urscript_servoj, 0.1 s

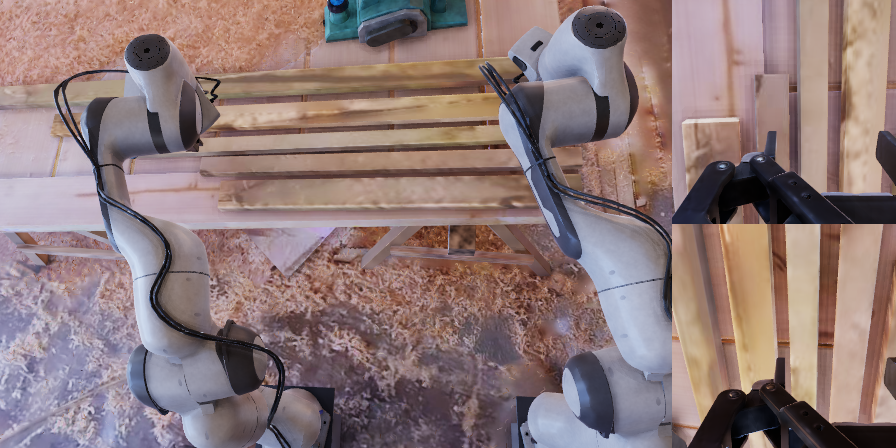R joints -13 -2 23 -87 4 97 -81, 572 -209 990, 19 8 -98, -98 2 -19, 72. L joints -11 -3 20 -88 9 96 97, 568 466 988, 17 17 -97, 98 0 17, 73. Camera -5 -9 1986, 33 16 -93, 5 -99 -15
servoj([-0.2256, -0.0372, 0.3985, -1.5174, 0.0664, 1.6944, -1.4064]) # right
rq_move(44) # right
servoj([-0.1949, -0.0511, 0.3550, -1.5364, 0.1546, 1.6723, 1.6985]) # left
rq_move(44) # left

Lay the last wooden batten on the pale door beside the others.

servoj([-0.2272, -0.1710, 0.3774, -1.6228, 0.1432, 1.6826, -1.4616]) # right
rq_move(46) # right
servoj([-0.2065, -0.1767, 0.3280, -1.6440, 0.1981, 1.6635, 1.6459]) # left
rq_move(46) # left
